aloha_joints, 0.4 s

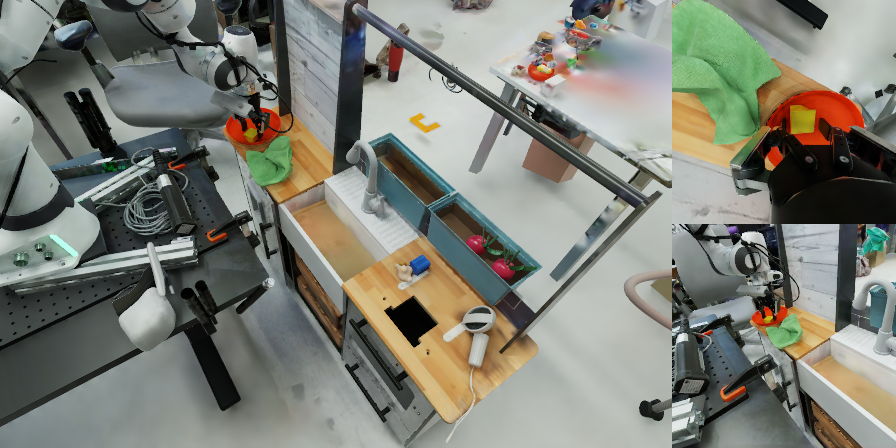R joints 33 61 -2 -94 8 154 -6, 536 323 23, -5 1 -100, -51 86 4, 57. Camera 245 -728 927, 30 52 -80, 87 -50 1
[0.575, 1.067, -0.043, -1.649, 0.142, 2.689, -0.104, 0.66]

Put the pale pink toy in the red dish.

[0.578, 0.950, -0.047, -1.771, 0.142, 2.689, -0.109, 0.65]
